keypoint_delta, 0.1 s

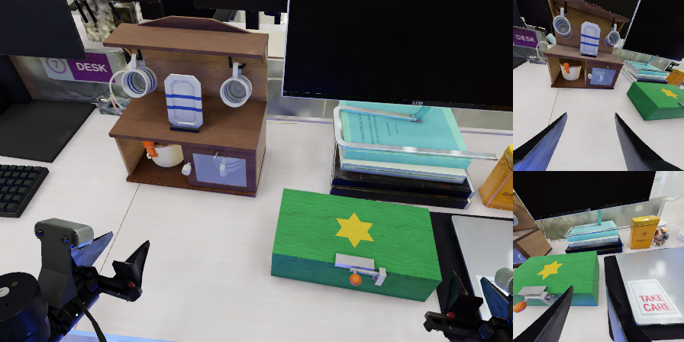R 299 468 227, 8 23 97, 98 16 -12, 43. L -205 477 297, 38 20 90, 92 -19 -35, 72. Camera 607, 0 72 69, 100 0 0

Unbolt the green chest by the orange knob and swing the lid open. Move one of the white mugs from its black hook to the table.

R478490504512525494498522492 L519487524490492508496487501
